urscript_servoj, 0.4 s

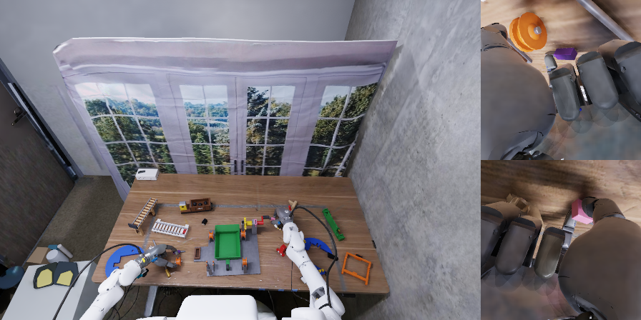R joints -38 -33 -30 -83 -35 -20 12, 658 -226 10, 14 23 -96, -87 49 -1, 9, tips -66 -153 222, -66 -169 224, -35 -148 128, -15 -150 123, 1 -156 117. L joints 89 62 -6 -103 4 -10 -14, 404 297 42, -12 -54 -83, 95 18 -26, 59, tips -63 137 222, -64 206 222, -27 155 120, -5 155 118, 13 161 109. Camera -129 -55 1312, 70 1 -71, 1 -100 -1
servoj([-0.6711, -0.5713, -0.5238, -1.4515, -0.6157, -0.3509, 0.2102]) # right
rq_move(230) # right
set_thumb([-0.066, -0.153, 0.222]) # right
set_index([-0.066, -0.169, 0.224]) # right
set_middle([-0.035, -0.148, 0.128]) # right
set_ring([-0.015, -0.150, 0.123]) # right
set_little([0.001, -0.156, 0.117]) # right
servoj([1.5478, 1.0735, -0.1089, -1.7961, 0.0701, -0.1714, -0.2527]) # left
rq_move(97) # left
set_thumb([-0.063, 0.137, 0.222]) # left
set_index([-0.064, 0.206, 0.222]) # left
set_middle([-0.027, 0.155, 0.120]) # left
set_ring([-0.005, 0.155, 0.118]) # left
set_little([0.013, 0.161, 0.109]) # left

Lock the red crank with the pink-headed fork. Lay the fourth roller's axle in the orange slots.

rq_move(255) # right
servoj([1.5108, 1.0521, -0.0511, -1.7754, 0.0996, -0.1756, -0.2301]) # left
rq_move(92) # left
set_index([-0.063, 0.205, 0.222]) # left
